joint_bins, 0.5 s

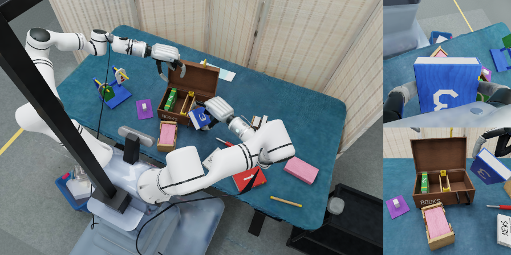R joints 49 -70 -5 -74 -115 80 35, 335 -115 233, -30 66 -69, 50 73 47, 76, tips -5 79 139, -13 143 153, -15 87 76, -34 78 72, -51 80 66. L joints -56 -64 -36 -73 -26 -39 100, 424 37 306, -41 -53 -75, 56 -79 25, 50, tips 4 85 132, 20 130 151, 21 87 84, 37 78 73, 54 80 67. Camera -237 -341 1155, 48 22 -85, 42 -91 1

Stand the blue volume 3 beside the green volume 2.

147 100 142 154 142 135 169 69 128 128 128 128 128 128 128 128 128 128 128 128 128 128 128 128 128 128 128 128 128 128 117 128 128 128 128 128 128 128 128 128 128 128 128 128 128 128
